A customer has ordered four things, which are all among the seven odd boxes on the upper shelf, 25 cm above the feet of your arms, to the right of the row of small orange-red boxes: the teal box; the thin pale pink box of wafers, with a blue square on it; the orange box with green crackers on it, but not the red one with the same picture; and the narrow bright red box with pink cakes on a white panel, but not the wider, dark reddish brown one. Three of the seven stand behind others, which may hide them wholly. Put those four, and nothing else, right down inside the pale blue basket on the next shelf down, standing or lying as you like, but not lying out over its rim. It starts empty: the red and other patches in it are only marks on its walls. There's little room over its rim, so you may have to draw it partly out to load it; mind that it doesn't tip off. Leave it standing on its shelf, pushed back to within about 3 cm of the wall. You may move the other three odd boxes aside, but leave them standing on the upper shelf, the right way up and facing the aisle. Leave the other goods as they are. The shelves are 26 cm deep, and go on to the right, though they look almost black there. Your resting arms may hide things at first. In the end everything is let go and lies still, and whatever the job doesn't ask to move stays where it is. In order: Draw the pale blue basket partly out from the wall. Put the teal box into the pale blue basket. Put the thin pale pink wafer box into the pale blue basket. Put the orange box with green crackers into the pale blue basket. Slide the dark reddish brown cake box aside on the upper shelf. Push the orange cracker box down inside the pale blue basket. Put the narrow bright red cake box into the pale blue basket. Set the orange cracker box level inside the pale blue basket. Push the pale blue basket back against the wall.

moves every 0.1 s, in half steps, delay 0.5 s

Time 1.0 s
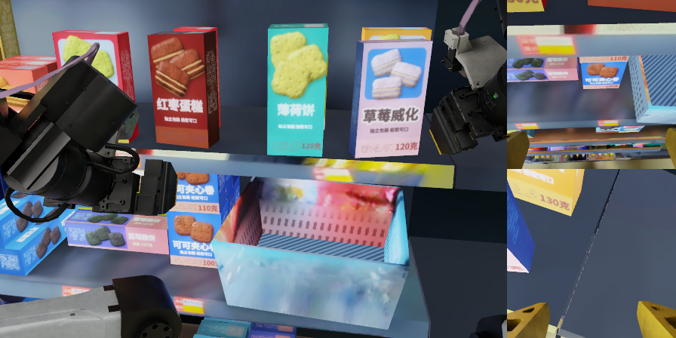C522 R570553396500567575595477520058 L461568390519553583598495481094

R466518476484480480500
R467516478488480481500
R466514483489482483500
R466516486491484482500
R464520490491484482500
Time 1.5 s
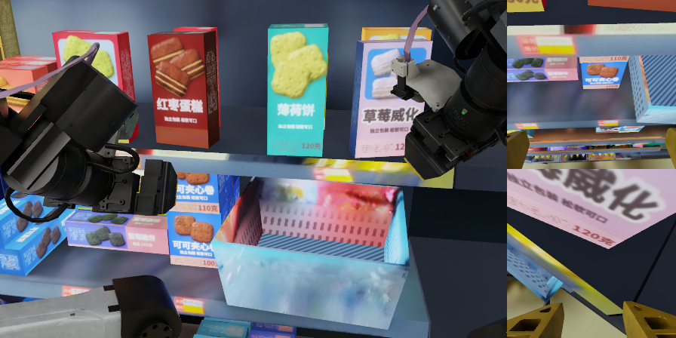C522 R557559390494577563584469546040 L461568390519553583598495481094

R464524493491484482500
R456528502494482482500
R448534508495478481500
R443538512494476479500
R443544512494474477500
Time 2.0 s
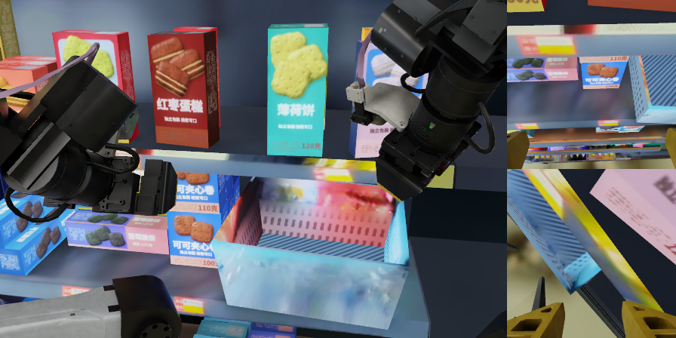C522 R547564386492584554569466564039 L461568390519553583598495481094

R440546511493472475500
R435542511494472477500
R436548512493472475500
R440544511495476478500
R449532512496478482500
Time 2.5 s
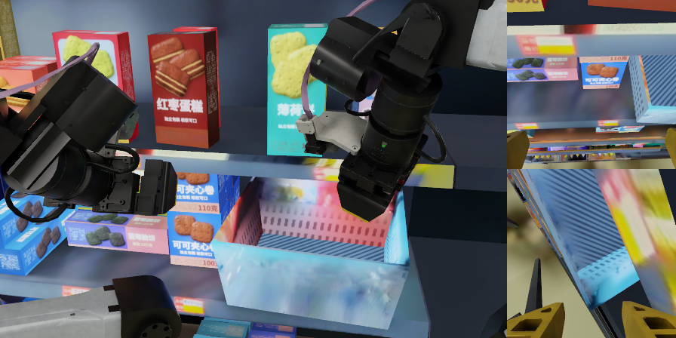C522 R537571386494588546555464575039 L461568390519553583598495481094

R462516510500484490500
R477514513501488492500
R489516511499492493500
R494520512498494491500
R499522511497496490500
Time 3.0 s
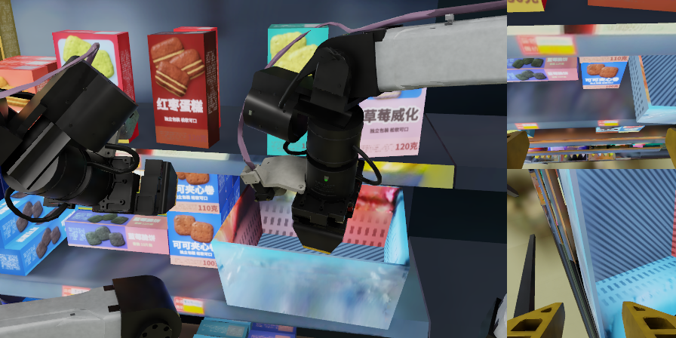C522 R524584388503593537533464587039 L461568390519553583598495481094

R501520507495496491500
R502520506497496492500
R505520506497498492500
R507522505495498491500
R508524501494498489500
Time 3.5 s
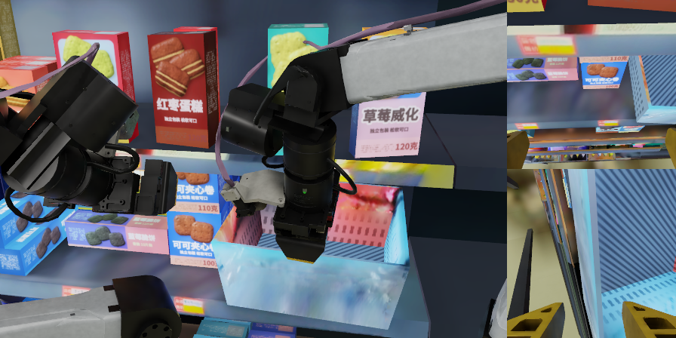C522 R519588389505593536526464590039 L461568390519553583598495481094

R510520500494498492500
R510514497495498494500
R512510496495498494500
R511510494495498494500
R511510494497498492500
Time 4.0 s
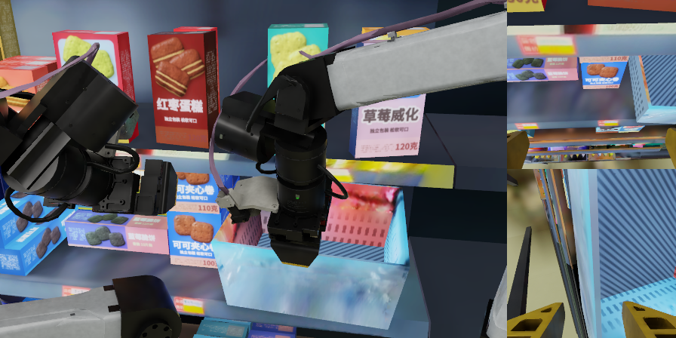C522 R517591391506593535525465590039 L461568390519553583598495481094

R511510494497500492500
R511508494498500494500
R509506495
R508504497
R504500499
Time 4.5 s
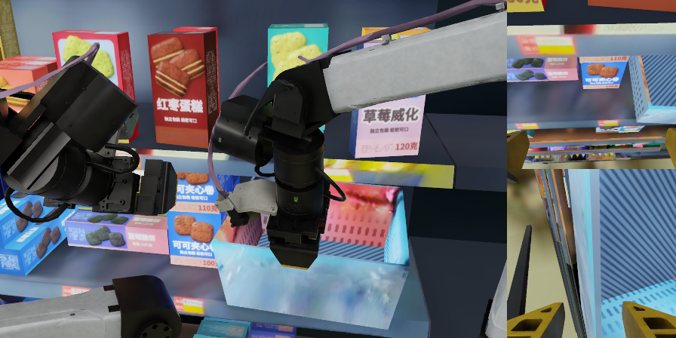C522 R517592391506594535524465591039 L461568390519553583598495481094

hold
hold
hold
hold
hold
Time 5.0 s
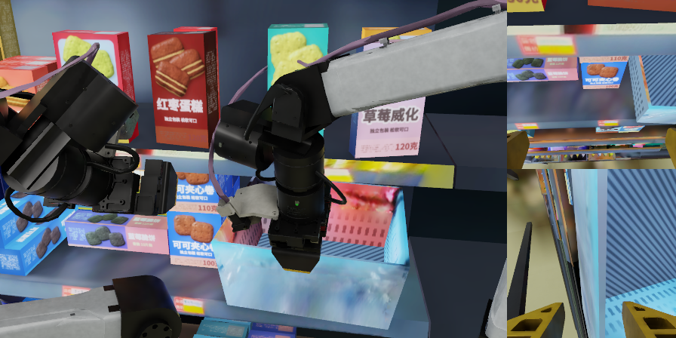C522 R518593391508594534523466591039 L461568390519553583598495481094

R498516507487496506500
R491534512476494511500
R495546517479496512500
R491548515489498509500
R489536506495498507494
R488524504498498507494
R487512503498498507489
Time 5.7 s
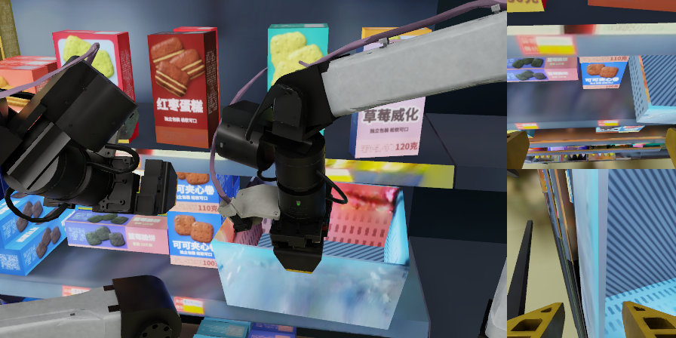C522 R519594392508595531523468592039 L461568390519553583598495481094

R490506500498498507489
R490504500498500507489
R492502499497500505489
R494498477494498505489
R497494454489496506491
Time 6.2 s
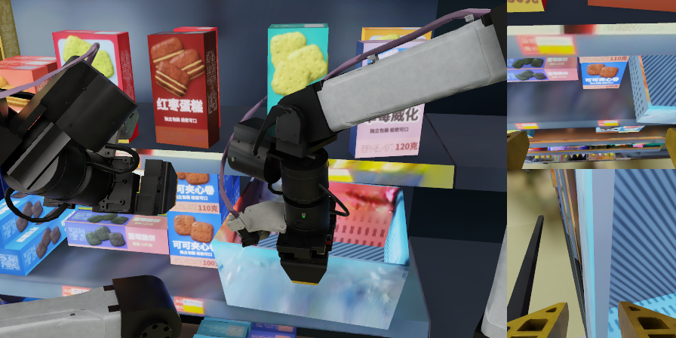C522 R521601393509597524523474594032 L461568390519553583598495481094

R498492443488498507493
R502490435486498508495
R504490433486500508495
R503486442490500510500
R502486445490498510500
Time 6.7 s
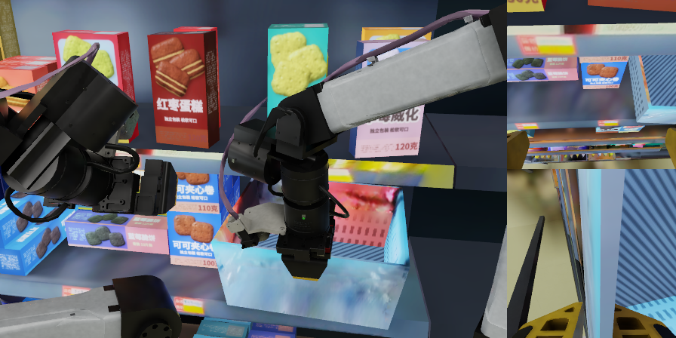C522 R521602393508597524523475594013 L461568390519553583598495481094

R503486452492498509500
R500486464493500508504
R499488470495500507500
R499488473496500508500
R499490473496500508500
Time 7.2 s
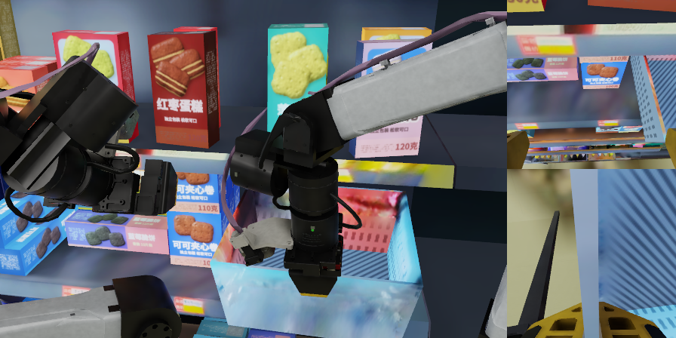C522 R522602381507599515520484597005 L461568390519553583598495481094

R498490478498500507500
R494490487498500507500
R492492496501500507524
R491494502501500507524
R491494507502500506515
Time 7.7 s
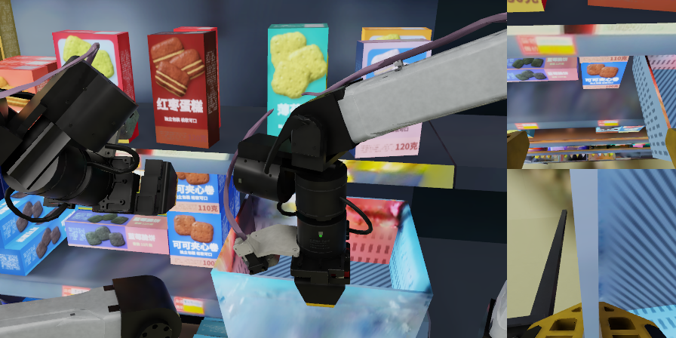C522 R523602376506599512518487598005 L461568390519553583598495481094

R490496510503500508500
R489496509503498508500
R488496507502498506500
R491496505
R492496503
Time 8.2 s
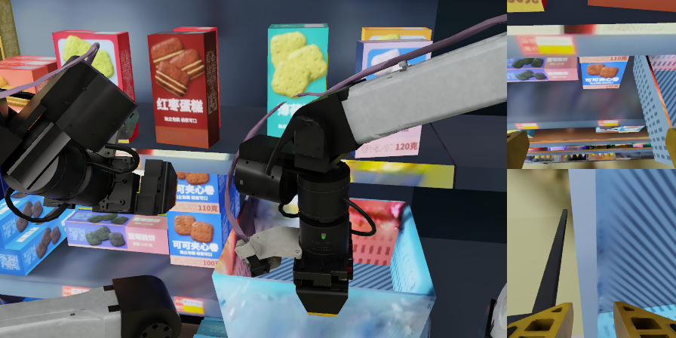C522 R523602375505599511517488598027 L461568390519553583598495481094

R492496503
R492496503
R492496503
R492496503
R494496502
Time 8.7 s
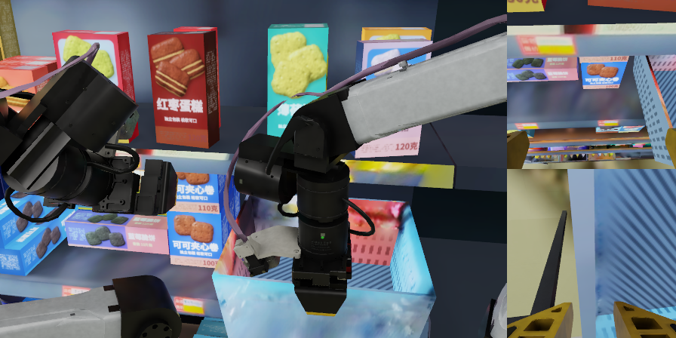C522 R523602375504599512516487598027 L461568390519553583598495481094

R496496501
R496496501
R497496500
R497496500
R497496500
R498496501
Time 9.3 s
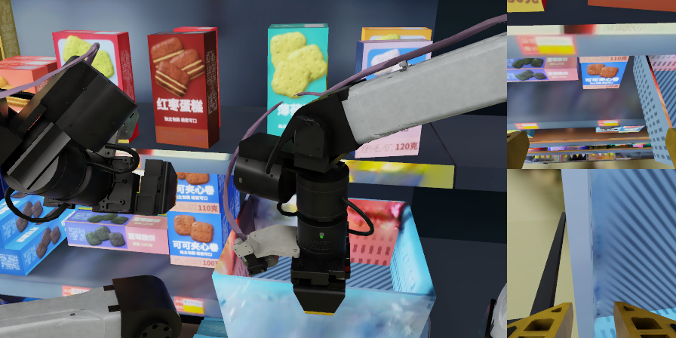C522 R522602376504599513516487598027 L461568390519553583598495481094

R498496501
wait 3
R499478496
R501460492499502498500
R502434493503506500500
R509424495506510498500
R508428501515520503540
R505438509525528509540
R504442515530534515540
R500440520532538518528
R493436523534540524518
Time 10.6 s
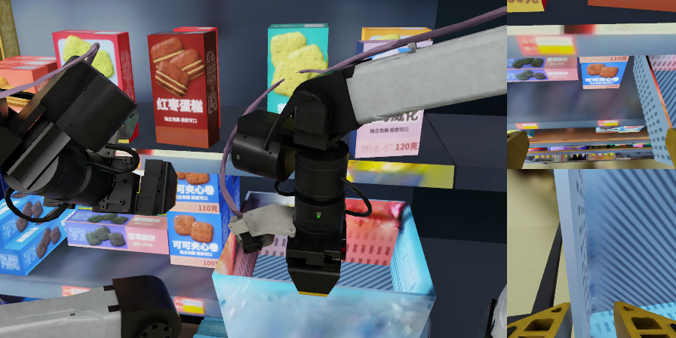C522 R520594377500599515518485597027 L461568390519553583598495481094

R489434524534540527505
R487434526534540530500
R485432530536540533500
R485430530537542534500
R486426531539542536500
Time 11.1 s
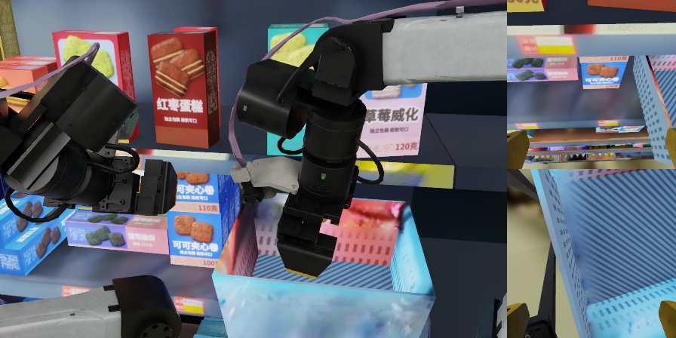C522 R519581379493596528532476592089 L461568390519553583598495481094

R486424531537544537500
R489424531537544537500
R491424530537542537500
R494426528537542537500
R492428529537542537500
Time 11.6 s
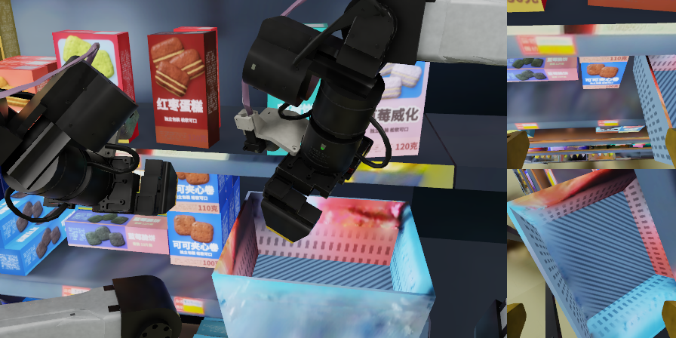C522 R517567382484585550556467576093 L461568390519553583598495481094

R491432527539542536500
R490432529537540534500
R488434527537540534500
R488434527537540534500
R491434525537538534500
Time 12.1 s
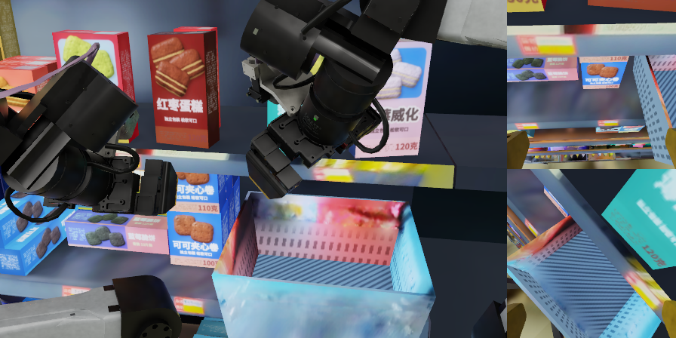C522 R515555385481571568576467556094 L461568390519553583598495481094

R497434522539538533500
R499436521540538532500
R499436521540536532500
R498438520540536532500
R499438521539534530500
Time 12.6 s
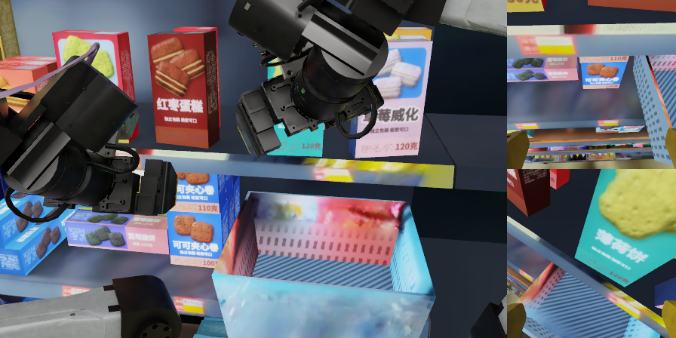C522 R514543389484554583591475533094 L461568390519553583598495481094

R496440521539534530500
R498450527534532527500
R500458533530532525500
R501478527521522514500
R502492519513514507500
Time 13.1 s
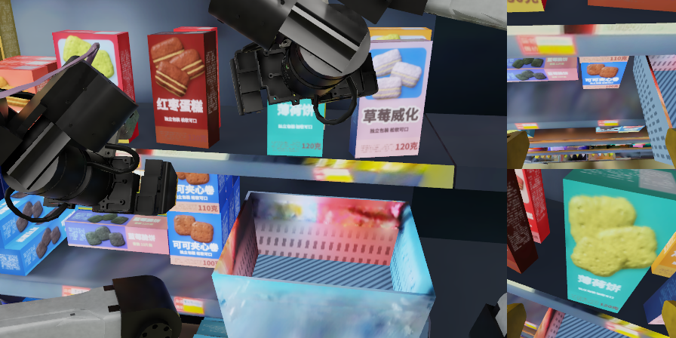C522 R514532392493535594599488512094 L461568390519553583598495481094

R499506508507508499500
R499512506505506493500
R499514506505504493500
R499512506505504493500
R498510504505504493500
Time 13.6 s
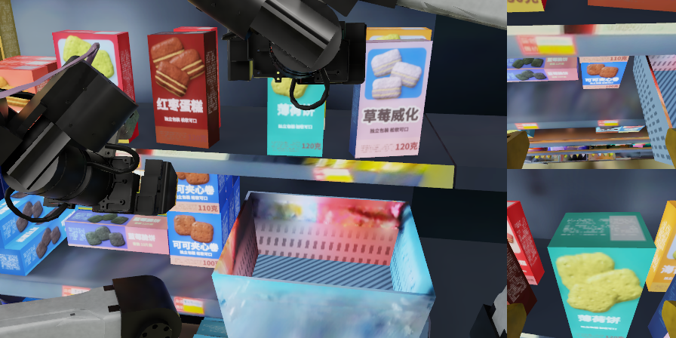C522 R514525396503522597600500497094 L461568390519553583598495481094

R500504503506504498500
R501504502506504498500
R501502502506504498500
R501498502504504499500
hold
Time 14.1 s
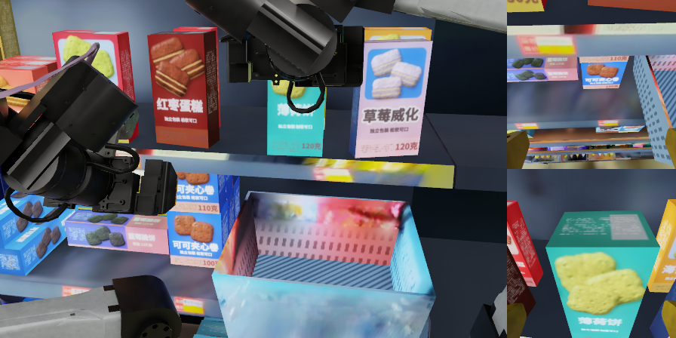C522 R513526397504522597600500496094 L461568390519553583598495481094

hold
hold
hold
hold
hold
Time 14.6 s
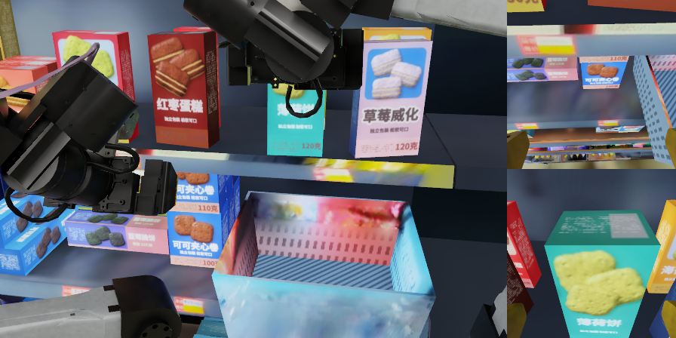C522 R514527397505520598600499495094 L461568390519553583598495481094

hold
hold
hold
hold
hold
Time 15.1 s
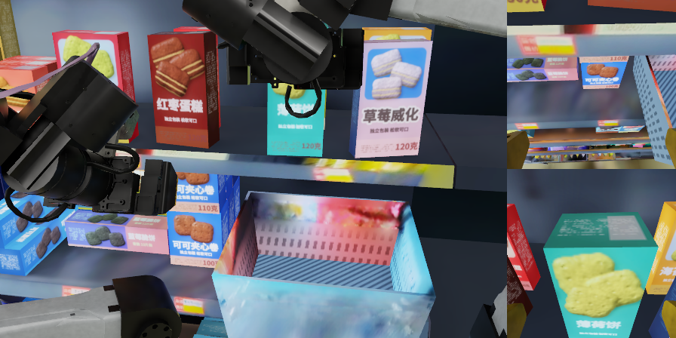C522 R514527397506519598600499494094 L461568390519553583598495481094

hold
hold
R502490509
R505480519498498501500
R504480530
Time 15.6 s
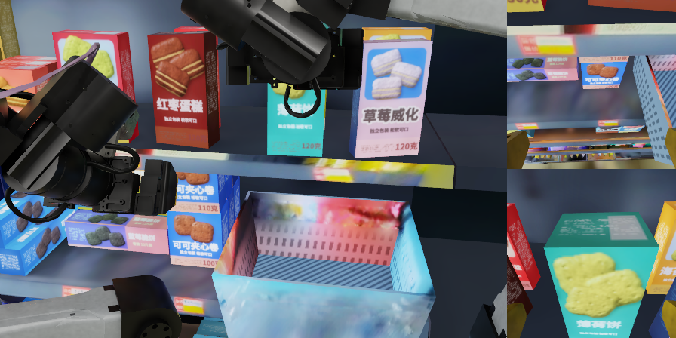C522 R514527397507519598600499494094 L461568390519553583598495481094

R499486534498494504500
R497490535499492506500
R496498534500492503500
R494502535500492503500
R496502537500492503500
R498504527500494503494
R501500517500494503494
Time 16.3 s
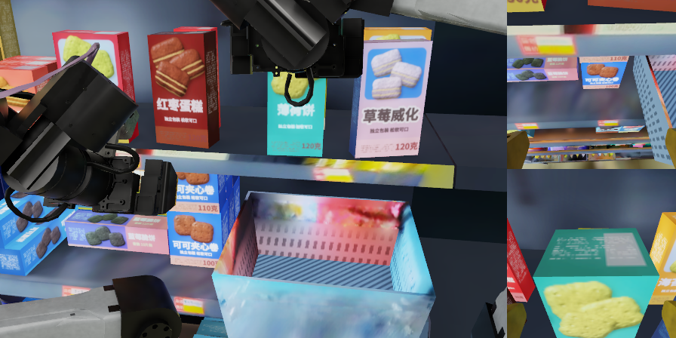C522 R515524402509519598600499491094 L461568390519553583598495481094

R498500507498494504495
R500502503498494504500
R500500500498494504494
R499498498500494503494
R502500499500496503489
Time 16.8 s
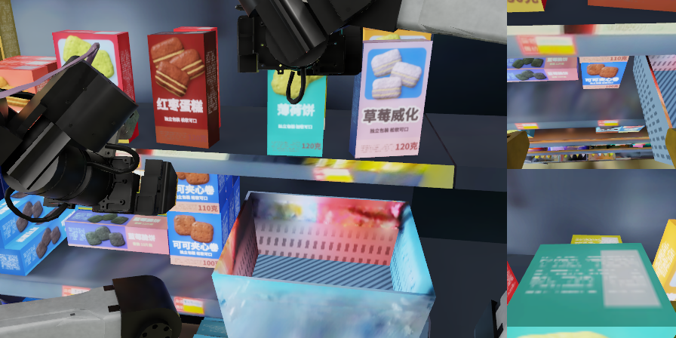C522 R517525409510519598600497490090 L461568390519553583598495481094

R503502498498496501489
R500490490498496504489
R498476481498496504489
R498470458502492509489
R494466438507488515489
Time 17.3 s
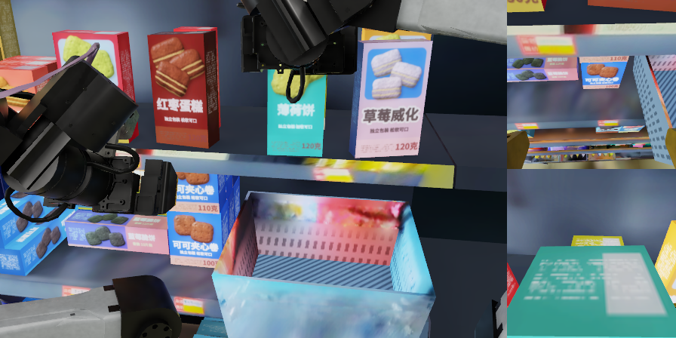C522 R516525410509520598600497491080 L461568390519553583598495481094

R486478422508484517489
R490478416509484518494
R500478439508490517494
R498492446510492515494
R491504446508490514504
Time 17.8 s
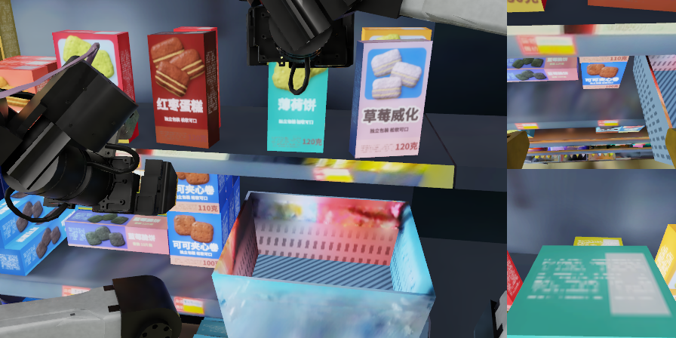C522 R515523407507521598600497494069 L461568390519553582598495481094

R490508452508490514500
R489534470507496515500
R490554487505504519500
R493538495505506519500
R492540499505506519500
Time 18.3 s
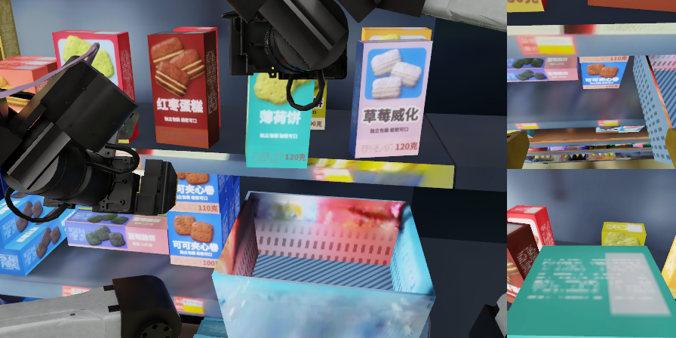C522 R509523392492519598600502508069 L461568390519553582598495481094

R491548502505506516500
R491556502506506511500
R492560503506508511500
R492560503507508512500
R494560505507508509500
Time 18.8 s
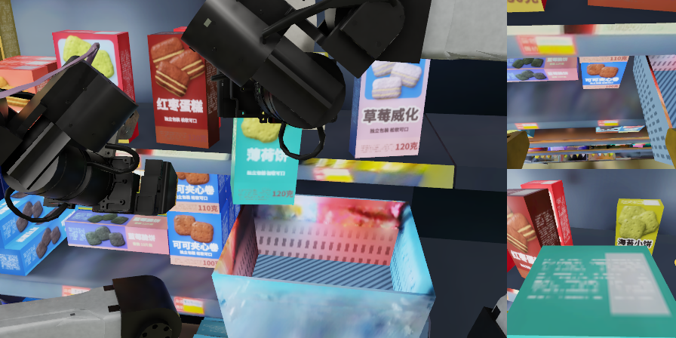C522 R506533387488518598599504512069 L461568390519553582598495481094

R497568510506510508500
R503566513509512511500
R504552512509512511500
R508556514509512511500
R508558514509512511500
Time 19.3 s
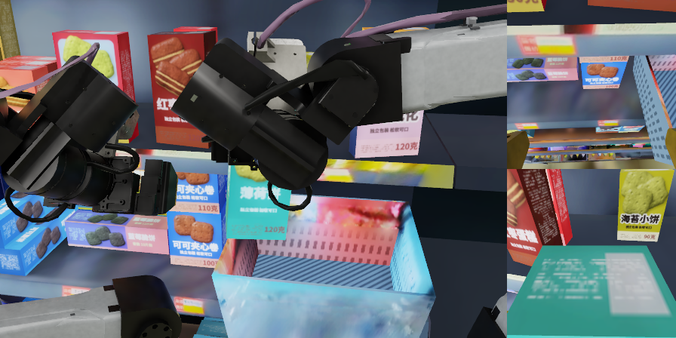C522 R504547387490518598599504510069 L461568390519553582598495481094

R511546511509512511500
R509554508509510508500
R509558508509510508500
R511546507508508507500
R511552514501506502500
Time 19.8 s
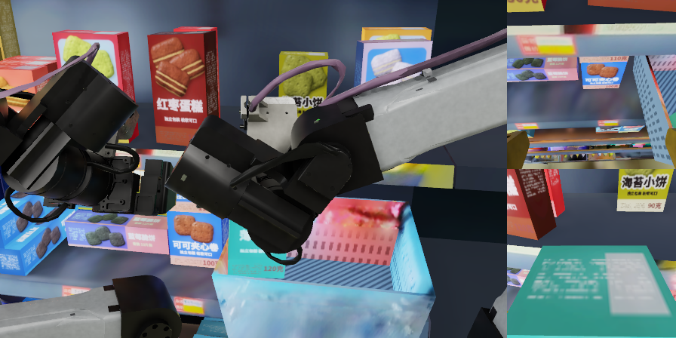C522 R504561389493517598600502506069 L461568390519553582598495481094

R512556521497506500500
R510550520496504498500
R511542537493508495500
R513522548494510499500
R516514556494514499500
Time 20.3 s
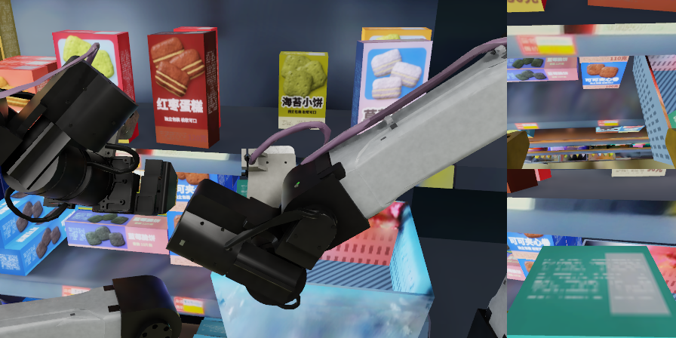C522 R505574390497516599600500503069 L461568390519553582598495481094

R513514546494510499500
R507512535496506498500
R505506529498506501500
R504502525
R502502522501504502500
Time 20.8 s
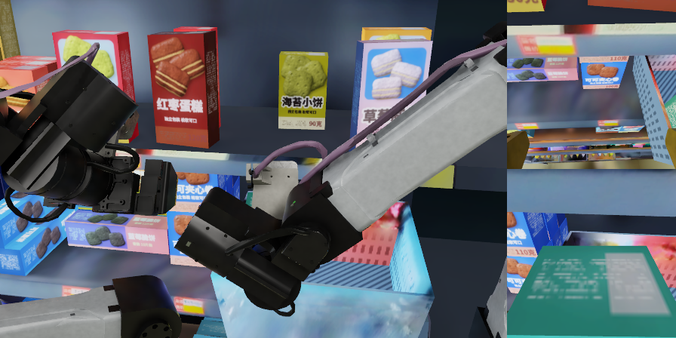C522 R508581397505519598600499495069 L461568390519553582598495481094

R502502519502504503500
R504504518
R505502519502504503500
R505502516502504503500
R504504512
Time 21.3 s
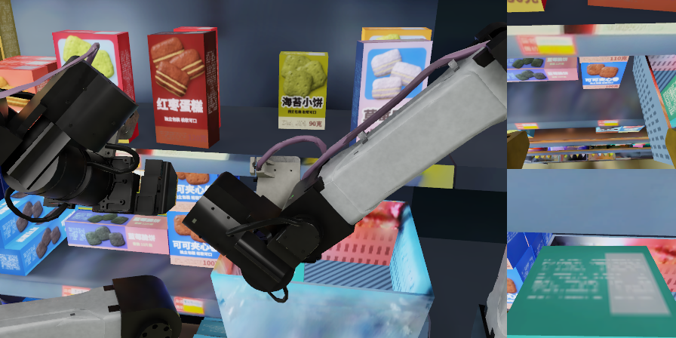C522 R511583404512520597599497488069 L461568390519553582598495481094

R502504506
hold
hold
hold
hold
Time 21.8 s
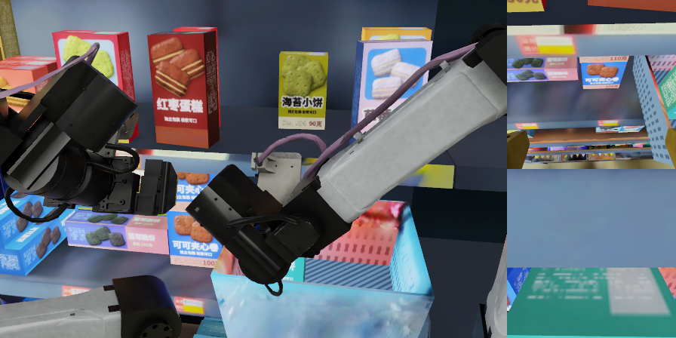C522 R512583407515520597599498485069 L461568390519553582598495481094

hold
hold
hold
hold
hold
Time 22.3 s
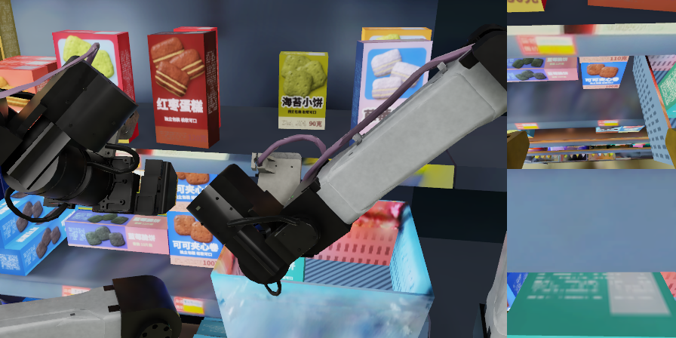C522 R512583408515519597599499485069 L461568390519553582598495481094

hold
R500508500 L501498502
R500520503500502503500 L502496503500500497500
R500522503 L517472512503498495500
R500522503500502500500 L530448522505496493500
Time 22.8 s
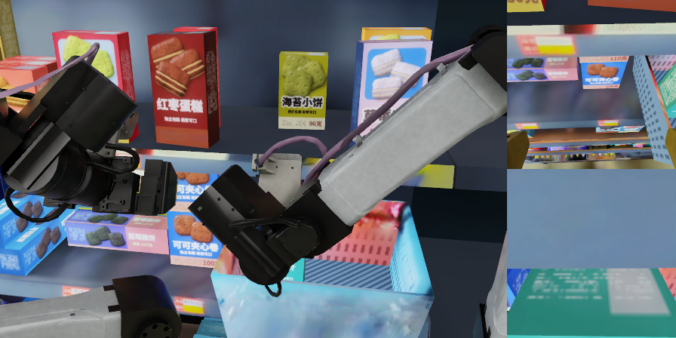C522 R512584408515519597599499485069 L461568390519553582598495481094

R500514500 L531440524508494494500
R500508500 L542432528508494494500
R500506500 L546430530508494494500
R500504500500500500500 L542434528506494495500
R500504500500500500526 L548432531505494496500
R502506499500500500526 L546432530505492496500
R502506499499500498516 L539438527505494496500
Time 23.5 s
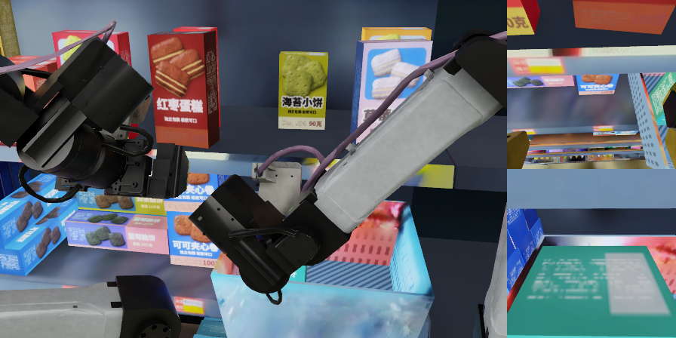C522 R512587408516520597599498484069 L465563392519553582598495480094

R501484492500500500500 L548440531503498500500
R498460484503500500500 L562440530501506507500
R503432478504502499500 L557452521499512506500
R505404473507504502500 L537474511498508504500
R517422456506498498500 L508490501
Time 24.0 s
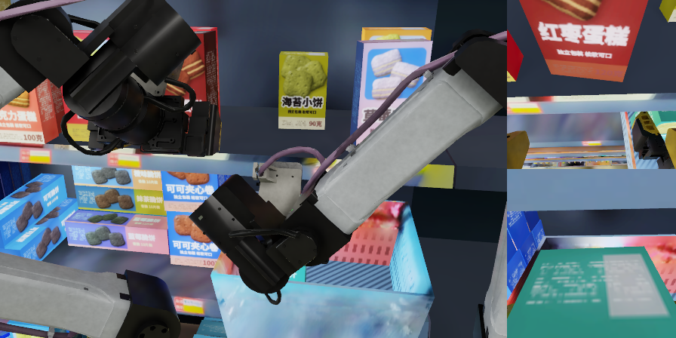C522 R512587408515519597599499484093 L475551397515553583599497484094

R533456441503492490500 L499488496
R545468434500486484500 L499490496
R550460438499482483500 L499492496
R547436453494480487500 L498494497
R541422465490478487500 L498496497
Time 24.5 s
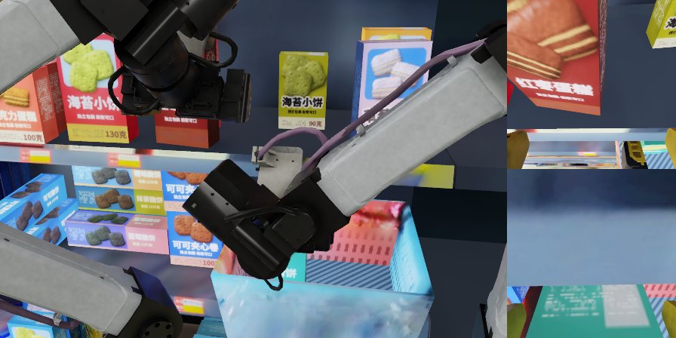C522 R512579406516518597599501484094 L483544402512555583599501485094

R545424480488482484500 L498498497
R545428490485484481500
R535450493488488481500
R539454492488486481500
R545450492488484481500
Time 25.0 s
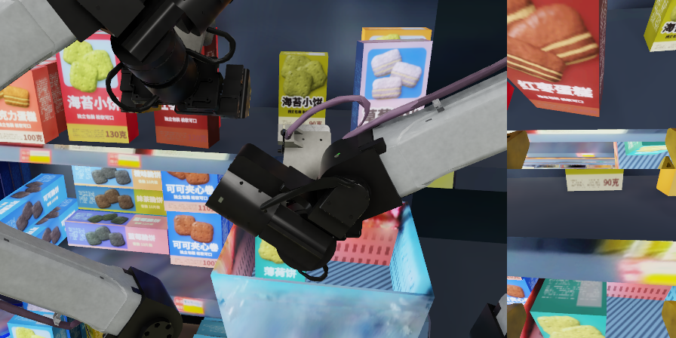C522 R518568395506518598600500494094 L483543402513554583599500484094

R548444493489486486500
R549432492491484492500
R547434488490482490500
R548438487490480490500
R550434486492480493500
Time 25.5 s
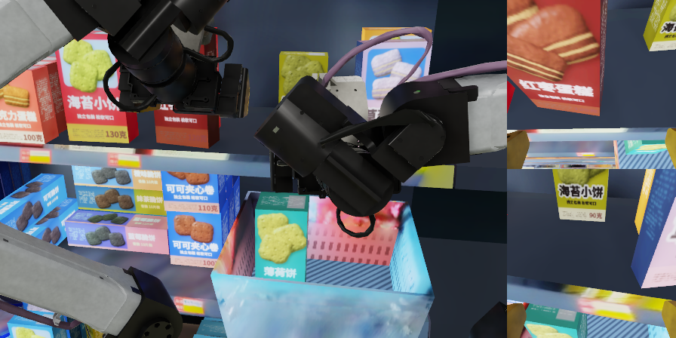C522 R526556394499523597600495502094 L482543402514554583599500484094

R550436486493480495500
R544440485493480495500
R537444489496482498500
R525458490498484497500
R518466491499486498500
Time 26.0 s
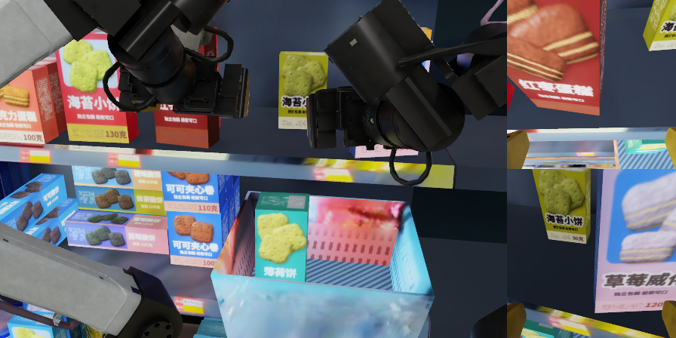C522 R536542393493526596600496508094 L482543401514554583599500483094

R514468492500486500500
R512470493500488503500
R507476492501490504500
R500484497501492504500
R497490502502496503500
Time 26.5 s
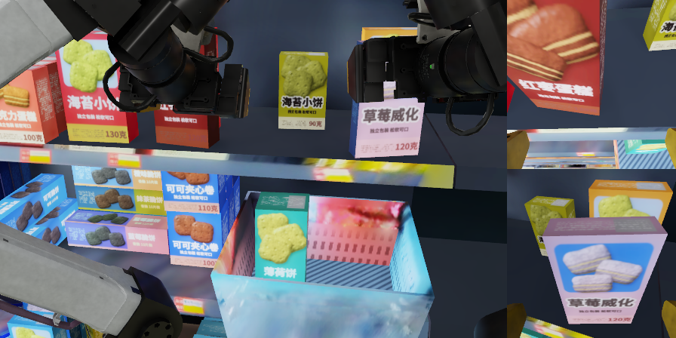C522 R545530392488526596599498513094 L482543401514554583599500483094

R496490508504498505500
R491492512505498506500
R490496513502500506500
R489494509502498506500
R488492504502494506500
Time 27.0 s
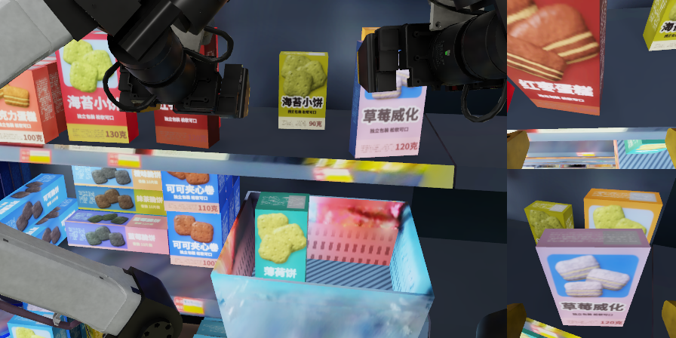C522 R548528392486526595599497515094 L482543401514554583599500483094

R488494501501494504500
R487496500502494503500
R489496499501494502500
R489496499501494502500
R493496498
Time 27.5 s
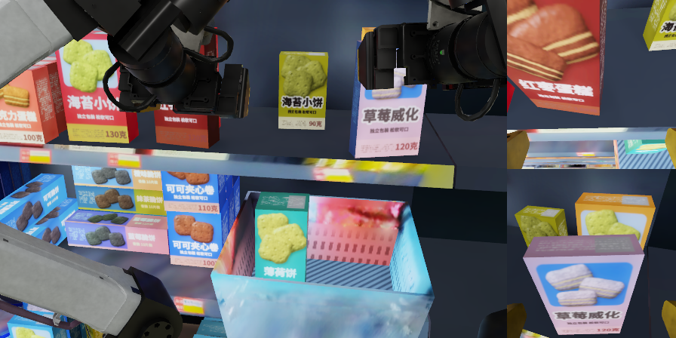C522 R548527394490525596599498511094 L482543401514554583599500483094

R494496499
R496498498
hold
hold
hold
